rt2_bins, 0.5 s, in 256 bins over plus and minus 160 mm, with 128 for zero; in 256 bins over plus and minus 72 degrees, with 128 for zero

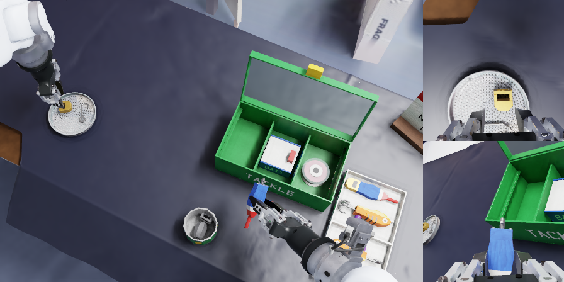R 424 -10 146, 44 70 -56, 35 -71 -61, 32. L 501 513 64, 0 0 -100, 87 50 0, 37. Camera 170 -13 1026, 35 15 -92, 38 -92 0

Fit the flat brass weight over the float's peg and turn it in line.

0 128 128 128 128 128 128 199 128 129 128 128 129 128 148
